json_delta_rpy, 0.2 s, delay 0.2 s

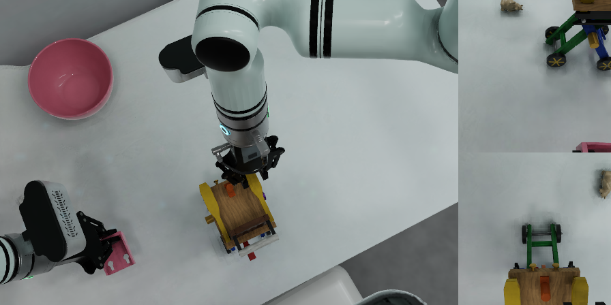R 287 -65 195, -25 1 -97, -6 -100 0, 23. L 318 163 100, -3 -50 -87, -100 6 0, 5. Camera 171 35 949, 21 -11 -97, -47 -88 0

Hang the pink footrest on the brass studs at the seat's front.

{"right": {"grip": 0.36}, "left": {"position": {"x": -0.5, "y": -0.1, "z": 0.0}, "grip": 0.00}}
